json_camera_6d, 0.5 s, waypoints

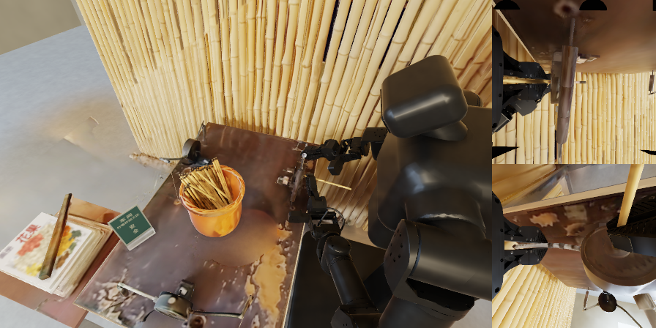R 276 -47 1149, -62 8 78, -60 -69 -41, 10. L 268 57 1023, 0 -72 69, 1 -69 -72, 8. Camera 840, 0 -69 -72
{"right": {"position": [0.276, -0.047, 1.149], "rotation": [-0.504, 0.723, -0.472, -0.603, -0.686, -0.407], "gripper": 0.010}, "left": {"position": [0.268, 0.057, 1.023], "rotation": [-1.000, -0.004, -0.009, 0.009, -0.691, -0.723], "gripper": 0.008}}

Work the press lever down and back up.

{"right": {"position": [0.276, -0.034, 1.157], "rotation": [-0.503, 0.668, -0.548, -0.581, -0.731, -0.358], "gripper": 0.004}, "left": {"position": [0.268, 0.057, 1.023], "rotation": [-1.000, -0.003, -0.010, 0.010, -0.691, -0.723], "gripper": 0.000}}
